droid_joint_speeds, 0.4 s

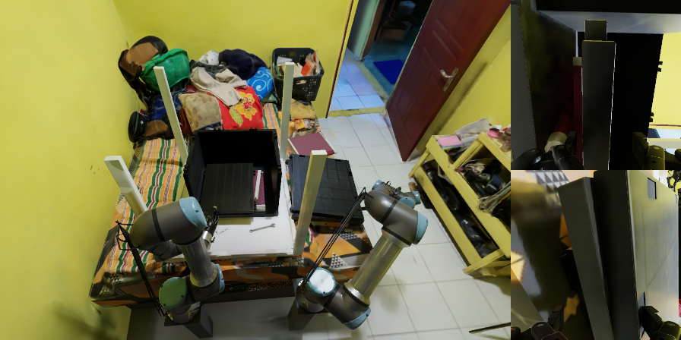R joints -136 -142 -74 -87 139 -33, 499 -715 10, 29 79 -54, 31 46 83, 84. L joints -72 -102 -153 250 -52 271, 469 148 103, 94 -33 -6, 7 2 100, 64. Camera -314 -10 1328, 65 -5 -76, -7 -100 0

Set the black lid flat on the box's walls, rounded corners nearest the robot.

[-0.08, -0.10, 0.21, -0.19, -0.05, -0.10, 0.04, -0.03, 0.75, -0.04, -0.66, 0.33, -0.36, 0.27]
